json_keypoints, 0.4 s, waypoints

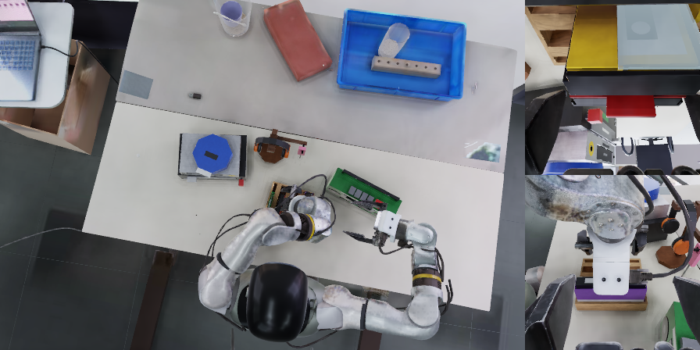R 214 -165 215, 14 92 -36, 99 -15 0, 68. L 231 10 88, 8 50 -86, -99 16 0, 80. Camera 106 41 1333, 16 2 -99, 14 -99 0
{"right": {"points": [198.1, -275.4, 258.3, 171.1, -158.3, 215.2, 257.9, -171.0, 215.4]}, "left": {"points": [221.2, -49.6, 191.7, 181.3, 17.7, 88.0, 280.1, 1.9, 87.9]}}

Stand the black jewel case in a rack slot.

{"right": {"points": [196.9, -275.4, 257.4, 170.9, -157.7, 215.0, 257.7, -171.2, 215.1]}, "left": {"points": [218.2, -66.7, 222.3, 177.7, 0.1, 118.1, 277.7, -15.3, 118.5]}}
